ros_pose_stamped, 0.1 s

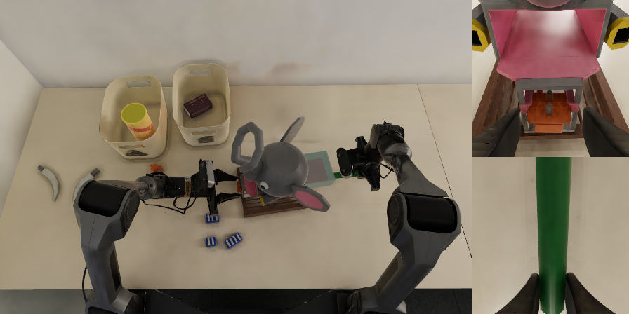R 366 -356 58, -1 -7 -100, 99 10 -2, 18. L 316 24 72, 13 -92 -37, -99 -14 0, 47. Camera 21 8 915, 42 1 -91, 0 -100 -1
right_pose: {position: {x: 0.3664, y: -0.3564, z: 0.0579}, orientation: {x: 0.671, y: 0.741, z: -0.031, w: 0.019}}
right_gripper: {position: 0.0177}
left_pose: {position: {x: 0.3162, y: 0.0237, z: 0.0724}, orientation: {x: 0.624, y: -0.543, z: 0.425, w: 0.367}}
left_gripper: {position: 0.0472}

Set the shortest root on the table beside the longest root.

right_gripper: {position: 0.0022}
left_pose: {position: {x: 0.3190, y: 0.0225, z: 0.0698}, orientation: {x: 0.629, y: -0.541, z: 0.425, w: 0.361}}
left_gripper: {position: 0.0464}
